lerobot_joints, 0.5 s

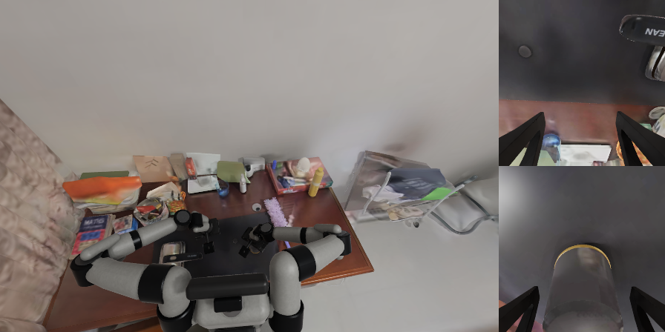R joints -50 52 -85 -118 -37 16 -63, 312 -90 63, 0 1 -100, 63 77 1, 81. L joints -66 69 -76 -132 -39 -20 -68, 320 127 213, 13 3 -99, -19 98 0, 61. Camera -111 -49 1178, 65 -3 -76, -6 -100 -1
{"right_j1.pos": -49.9, "right_j2.pos": 51.8, "right_j3.pos": -84.7, "right_j4.pos": -117.8, "right_j5.pos": -37.1, "right_j6.pos": 15.7, "right_j7.pos": -62.6, "right_grip.pos": 90, "left_j1.pos": -65.6, "left_j2.pos": 69.2, "left_j3.pos": -75.9, "left_j4.pos": -132.2, "left_j5.pos": -38.6, "left_j6.pos": -20.0, "left_j7.pos": -68.3, "left_grip.pos": 68}

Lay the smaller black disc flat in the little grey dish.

{"right_j1.pos": -59.6, "right_j2.pos": 62.3, "right_j3.pos": -79.9, "right_j4.pos": -119.5, "right_j5.pos": -34.3, "right_j6.pos": -10.3, "right_j7.pos": -64.5, "right_grip.pos": 80, "left_j1.pos": -64.1, "left_j2.pos": 65.6, "left_j3.pos": -76.5, "left_j4.pos": -131.0, "left_j5.pos": -40.3, "left_j6.pos": -17.5, "left_j7.pos": -68.7, "left_grip.pos": 68}
